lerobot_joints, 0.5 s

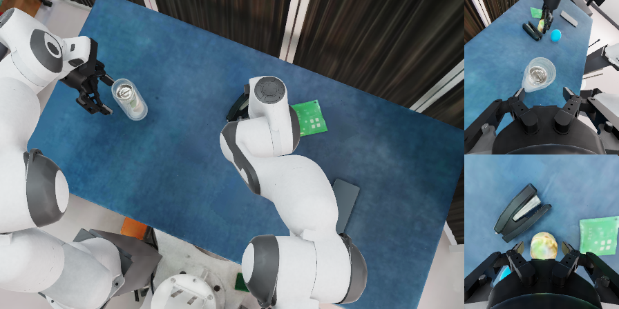R joints 10 42 21 -103 -23 141 -41, 565 63 22, 0 0 -100, 63 -78 0, 85. L joints 5 6 33 -134 -35 113 66, 390 425 170, 4 -57 -82, -78 -53 33, 85. Camera 218 -64 1473, 16 11 -98, 53 -85 -1
{"right_j1.pos": 9.7, "right_j2.pos": 42.4, "right_j3.pos": 20.6, "right_j4.pos": -103.2, "right_j5.pos": -22.6, "right_j6.pos": 141.4, "right_j7.pos": -41.2, "right_grip.pos": 100, "left_j1.pos": 4.9, "left_j2.pos": 6.2, "left_j3.pos": 33.3, "left_j4.pos": -134.4, "left_j5.pos": -34.6, "left_j6.pos": 113.1, "left_j7.pos": 65.5, "left_grip.pos": 99}

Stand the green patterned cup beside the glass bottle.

{"right_j1.pos": 9.7, "right_j2.pos": 42.2, "right_j3.pos": 20.5, "right_j4.pos": -103.5, "right_j5.pos": -22.6, "right_j6.pos": 141.4, "right_j7.pos": -41.2, "right_grip.pos": 53, "left_j1.pos": 4.9, "left_j2.pos": 6.2, "left_j3.pos": 33.3, "left_j4.pos": -134.4, "left_j5.pos": -34.6, "left_j6.pos": 113.1, "left_j7.pos": 65.5, "left_grip.pos": 99}
